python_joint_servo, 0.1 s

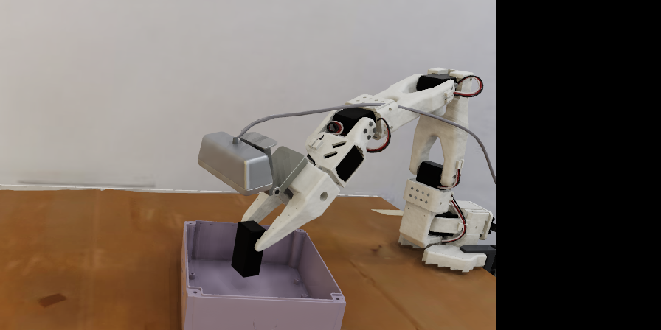R joints -18 8 14 27 -87, 289 83 71, 63 21 -75, -30 95 2, 24. Camera 445 503 274, -30 -91 -28, -95 27 14
arm.servo_j([-0.307, 0.145, 0.249, 0.466, -1.527])
arm.gripper.move(0.024)

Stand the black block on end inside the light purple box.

arm.servo_j([-0.321, 0.189, 0.290, 0.399, -1.527])
arm.gripper.move(0.000)
